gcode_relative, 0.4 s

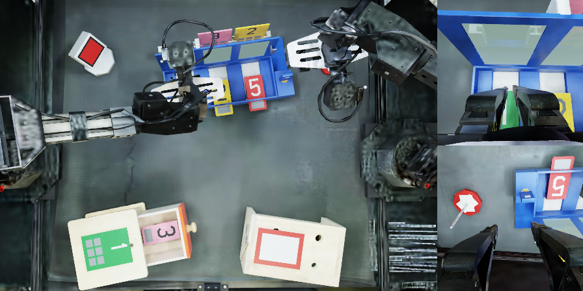R 204 -209 170, 0 -1 -100, -14 99 -1, 41. L 187 57 61, 53 6 -84, 16 -99 3, 4. Camera -1 1 853, 5 -2 -100, 0 -100 2

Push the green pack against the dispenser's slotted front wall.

T1 G91 G1 X0.0 Y0.0 Z0.0 A0.0 B0.0 C0.0 S40.5
T2 G91 G1 X1.6 Y0.2 Z-5.0 A0.0 B0.0 C0.0 S3.4
